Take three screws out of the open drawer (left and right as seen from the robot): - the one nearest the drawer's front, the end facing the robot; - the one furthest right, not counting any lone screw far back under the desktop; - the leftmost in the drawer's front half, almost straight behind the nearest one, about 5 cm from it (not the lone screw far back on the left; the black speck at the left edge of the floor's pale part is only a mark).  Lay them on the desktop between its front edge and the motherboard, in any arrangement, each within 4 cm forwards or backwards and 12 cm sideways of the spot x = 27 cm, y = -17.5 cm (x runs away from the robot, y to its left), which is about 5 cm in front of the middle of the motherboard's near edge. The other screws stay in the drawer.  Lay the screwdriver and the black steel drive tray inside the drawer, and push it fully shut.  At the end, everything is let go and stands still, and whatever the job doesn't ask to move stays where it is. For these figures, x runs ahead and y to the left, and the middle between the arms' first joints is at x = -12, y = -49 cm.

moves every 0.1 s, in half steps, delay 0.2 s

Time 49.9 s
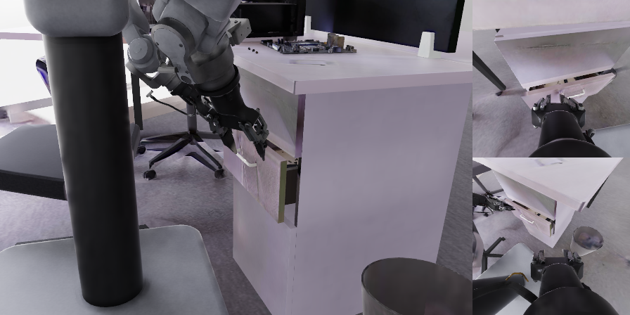C521 R508570434529585544584500445059e509457328 L493586526571570509513500401041e398467565

L452484480499500502513
L479490491499500502507
L490498497
Le492498497
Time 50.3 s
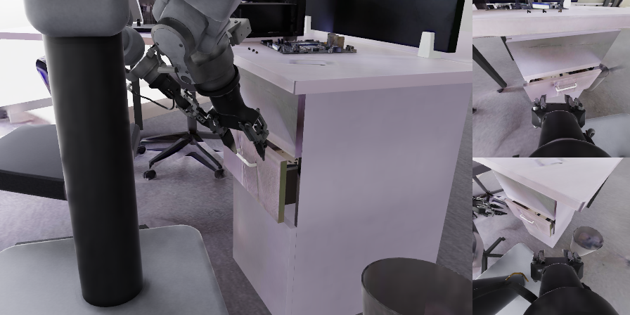C521 R508570434529585544584500445059e509457328 L485583523570570508512499401059e396463566

Le492500497
hold
hold
hold
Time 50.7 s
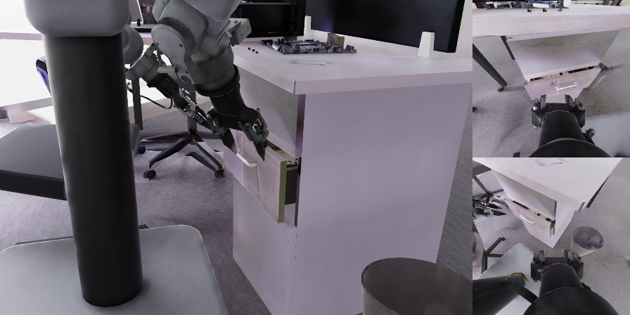C521 R508570434529585544584500445059e509457328 L484583523570571508512500401059e396462566

hold
hold
hold
hold
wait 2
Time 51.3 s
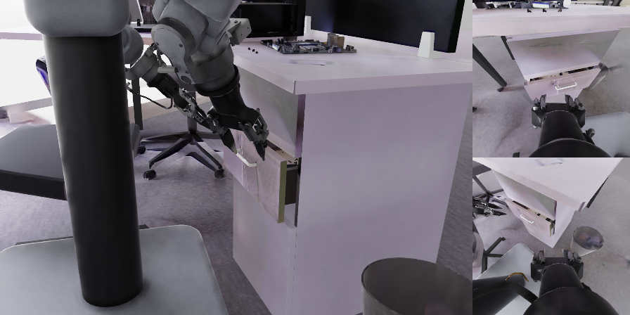C521 R508570434529585544584500445059e509457328 L484583523570571508512500401059e395462566

hold
hold
hold
hold
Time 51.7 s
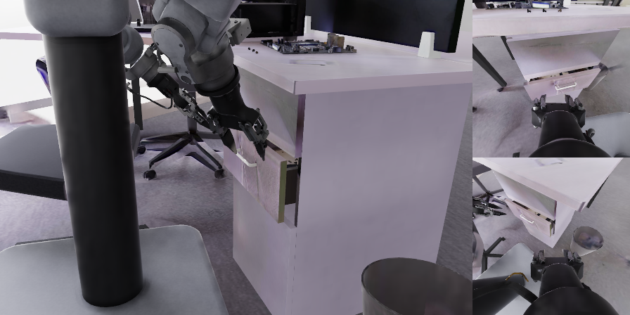C521 R508570434529585544584500445059e509457328 L484583523570571508512500401059e395462566

hold
hold
hold
hold
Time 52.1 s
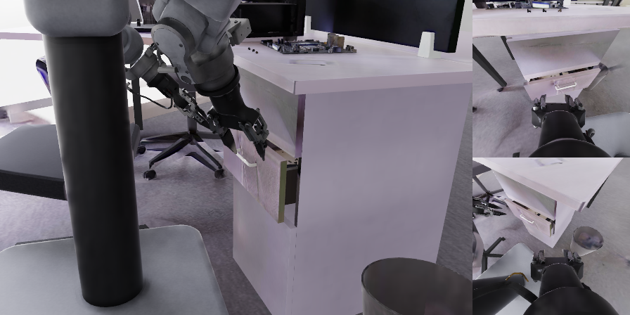C521 R508570434529585544584500445059e509457328 L484583523570571508512500401059e395462566

done
